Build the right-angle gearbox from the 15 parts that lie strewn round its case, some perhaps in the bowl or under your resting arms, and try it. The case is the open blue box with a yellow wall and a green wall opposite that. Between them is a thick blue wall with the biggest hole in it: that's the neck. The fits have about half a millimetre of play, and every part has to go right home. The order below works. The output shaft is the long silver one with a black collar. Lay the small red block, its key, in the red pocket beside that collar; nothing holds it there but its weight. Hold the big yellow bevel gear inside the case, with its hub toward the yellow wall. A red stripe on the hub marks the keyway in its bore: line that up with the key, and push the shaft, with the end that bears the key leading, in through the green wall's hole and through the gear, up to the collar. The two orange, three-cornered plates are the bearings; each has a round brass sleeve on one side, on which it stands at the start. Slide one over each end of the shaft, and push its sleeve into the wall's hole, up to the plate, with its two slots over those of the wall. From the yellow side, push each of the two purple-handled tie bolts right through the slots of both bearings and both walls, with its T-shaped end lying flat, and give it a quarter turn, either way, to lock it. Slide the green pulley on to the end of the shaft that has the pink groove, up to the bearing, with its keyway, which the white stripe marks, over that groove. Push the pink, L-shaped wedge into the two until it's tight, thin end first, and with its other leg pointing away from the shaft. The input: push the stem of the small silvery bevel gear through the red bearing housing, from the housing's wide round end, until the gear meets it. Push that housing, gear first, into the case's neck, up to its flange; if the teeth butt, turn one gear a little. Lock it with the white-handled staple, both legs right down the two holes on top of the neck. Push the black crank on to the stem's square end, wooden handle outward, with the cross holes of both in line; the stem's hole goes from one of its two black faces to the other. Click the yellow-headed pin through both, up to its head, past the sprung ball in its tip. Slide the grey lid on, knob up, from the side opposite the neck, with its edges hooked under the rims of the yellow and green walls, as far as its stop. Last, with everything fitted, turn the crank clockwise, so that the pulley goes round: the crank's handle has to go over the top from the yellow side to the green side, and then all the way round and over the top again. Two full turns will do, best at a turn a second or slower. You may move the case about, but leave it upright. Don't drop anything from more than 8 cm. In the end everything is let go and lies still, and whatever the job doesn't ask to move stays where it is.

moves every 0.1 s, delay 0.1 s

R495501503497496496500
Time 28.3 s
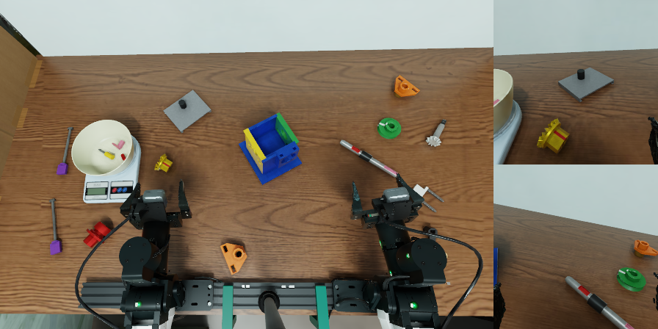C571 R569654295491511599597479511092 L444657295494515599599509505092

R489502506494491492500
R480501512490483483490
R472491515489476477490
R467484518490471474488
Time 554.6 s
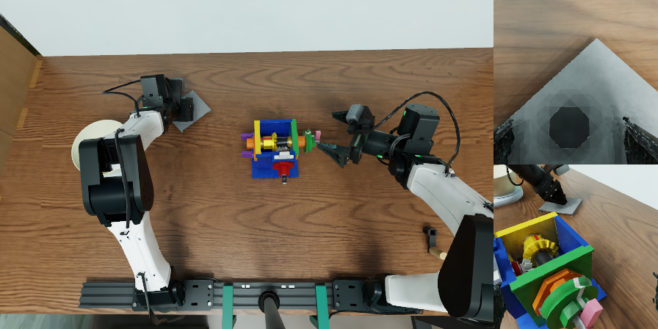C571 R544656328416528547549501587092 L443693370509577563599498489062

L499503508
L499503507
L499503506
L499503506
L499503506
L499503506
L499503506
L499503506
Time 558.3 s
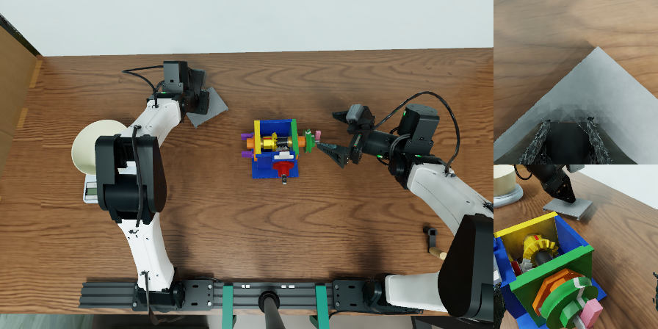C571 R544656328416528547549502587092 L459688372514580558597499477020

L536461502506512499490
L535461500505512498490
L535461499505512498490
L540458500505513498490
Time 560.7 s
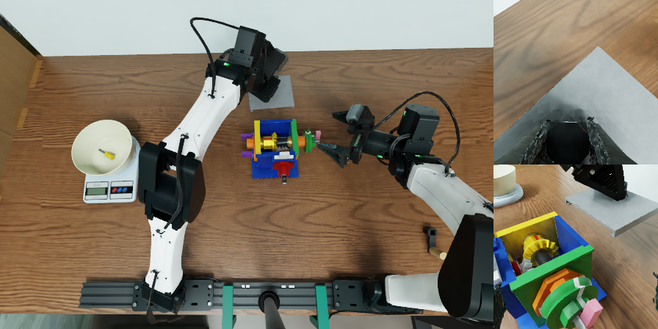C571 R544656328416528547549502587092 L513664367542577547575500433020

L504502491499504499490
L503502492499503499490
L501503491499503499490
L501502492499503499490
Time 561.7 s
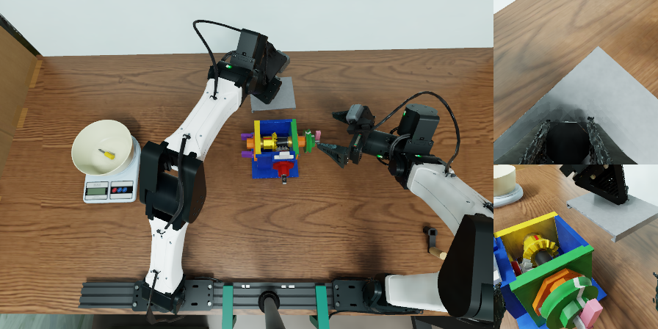C571 R544656328416528547549502587092 L513665367543577547574500433020

L501496493
L501492496
L501489498
L501488499
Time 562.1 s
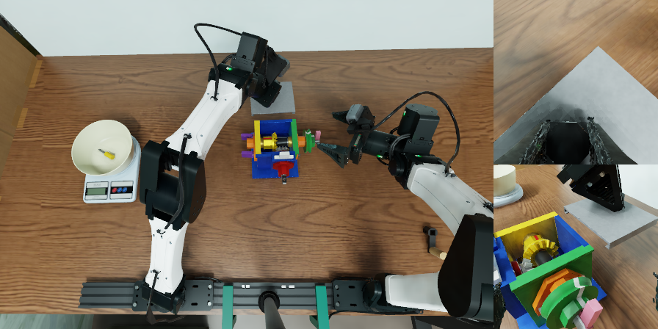C571 R544656328416528547549502587092 L514667365543578545573499432020

L500489499
L500488499
L500488499
L500489499
L500489499
L500489499
L500489499
L500489499
L500489499
L500490499
L500494499
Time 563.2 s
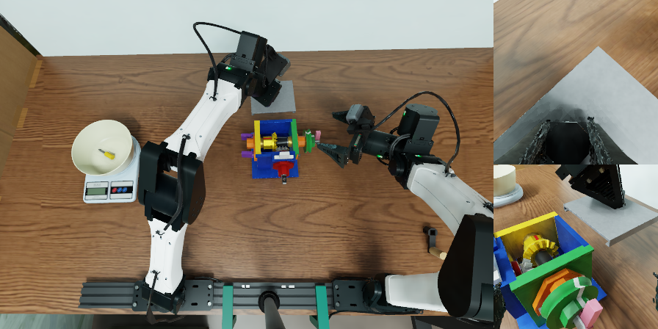C571 R544656328416528547549502587092 L514665365544577546573499431020

hold
L500503500
L500503500
L500503500
L500503500
L501504497
L502504495500501500490
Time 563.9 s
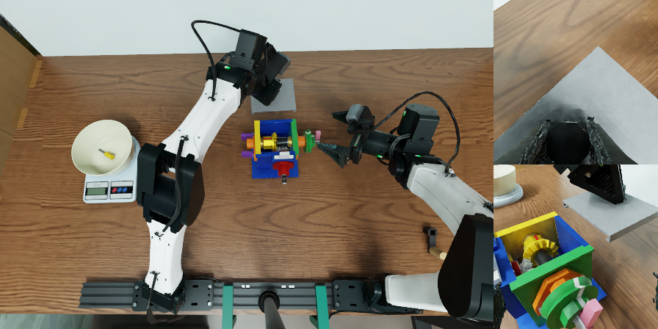C571 R544656328416528547549502587092 L514664365544577546573499431020

L503503493
L504500493502502499490
L503498495
L502499496
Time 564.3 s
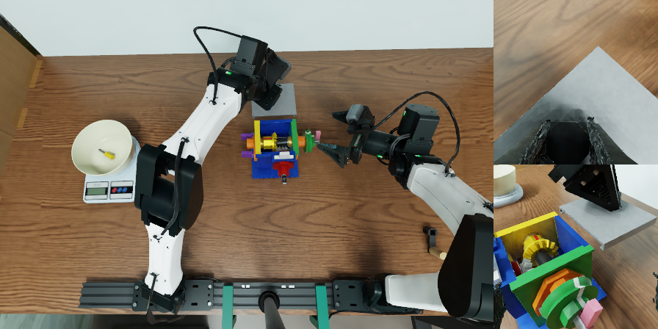C571 R544656328416528547549502587092 L514666362545577545572499430020

L501499498
L501500499
L502499501
L502498501
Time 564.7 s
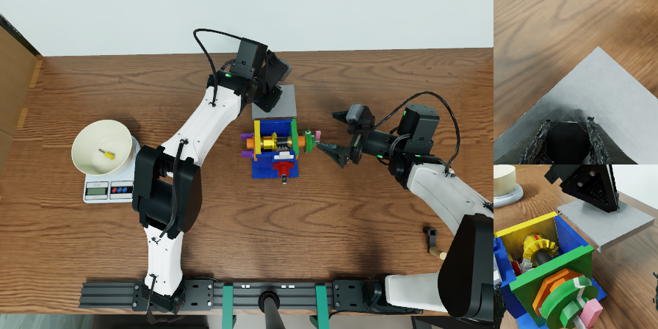C571 R544656328416528547549502587092 L514666361546577545571499430020

L502498501
L501498501
L501498502
L501498502
L501498502
L501498502
L501498502
L501498502
L501498502
L501498502
L501498502
L501498501
L501499501
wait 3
L500499499
L500499498
L500500496
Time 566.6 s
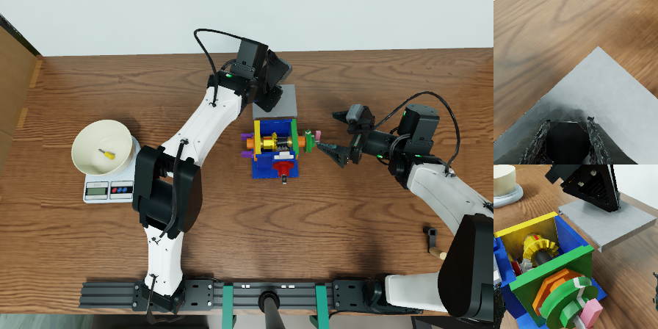C571 R544656328416528547549502587092 L515665362546576546571499430020

L499500495
L499501495
L499502497
L498503498
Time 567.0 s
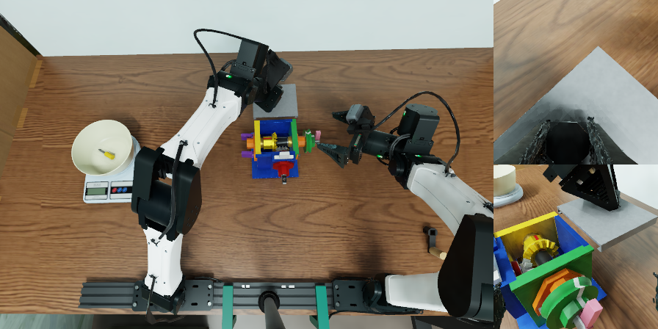C571 R544656328416528547549502587092 L515665361546576546571500429020

L498503498
L498503498
L498504498
L498503498
L498503498
L498504498
L498503498
L498504498
L498503498
L498504498
L498503498
L498504498
L498504498
L498503498
L498504497
L498503498
L498503498
L498503498
L498503498
L498503498
L498503498
L498503498
L498504497
L498503497
L498502498
L499500498
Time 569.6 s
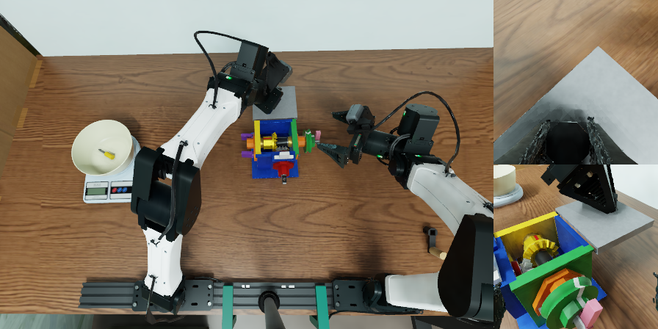C571 R544656328416528547549502587092 L515666360546576545571499429020

L499500498
L499500497
L500500496
L500500495
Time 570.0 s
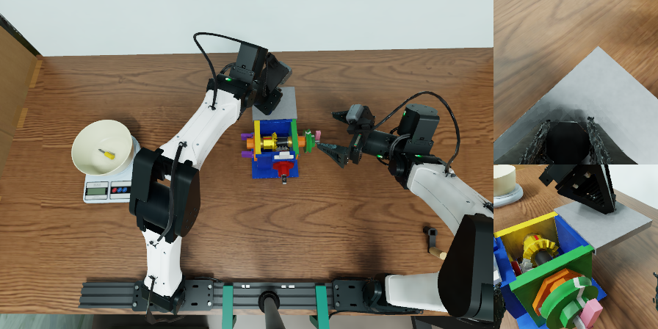C571 R544656328416528547549502587092 L515666360546576546571500429020

L500501494
L501502493
L501502492
L502503491
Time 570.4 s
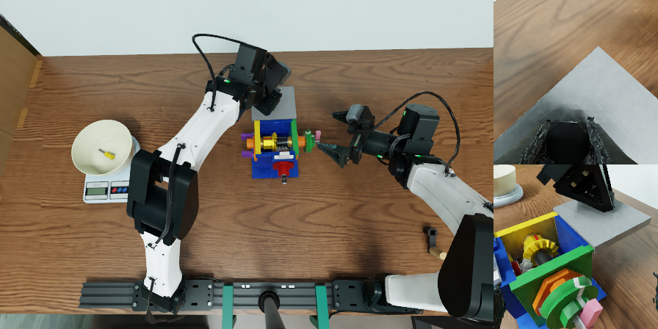C571 R544656328416528547549502587092 L514665359546575548572501430020

L502503490
L500500500500500500490
hold
hold
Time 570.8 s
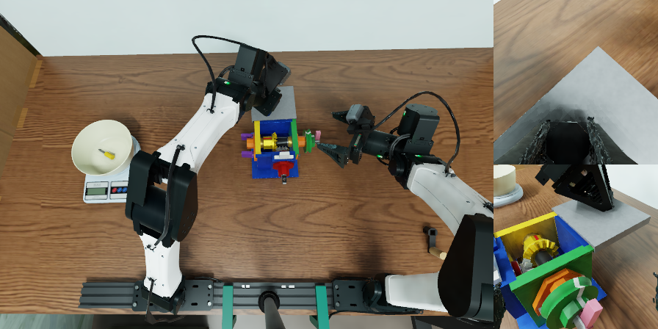C571 R544656328416528547549502587092 L514665359545575549572501431020

hold
L501500500
L503500500
L504500501499502500490
L505499501
L505499502
L505501501
L505501501
L505501501
L505502501
L505501501
L505501502
L505501502
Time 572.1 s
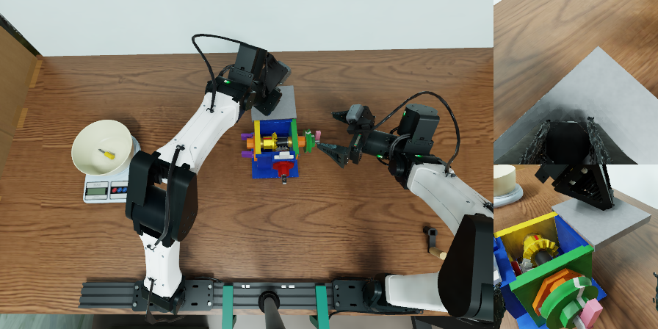C571 R544656328416528547549502587092 L514664359545575548572501431020

L505501501
L505501501
L504501505499502500490
L503502508498501500490
L503502513497501499490
